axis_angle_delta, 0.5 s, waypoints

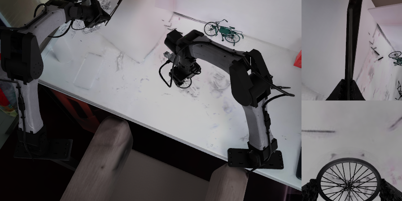R 307 -132 40, -4 -3 -100, 66 -75 0, 67. L 533 196 140, 43 -62 -66, 11 -68 72, 7. Camera -191 -27 973, 39 3 -92, 5 -100 -1

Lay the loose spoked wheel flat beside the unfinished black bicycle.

right position: 0.1 0.0 1.5; rotation: 0.55 -0.83 -0.03 1.5; gripper: 5.5
left position: 0.1 0.0 -0.5; rotation: 0.46 0.89 0.05 0.5; gripper: 0.0
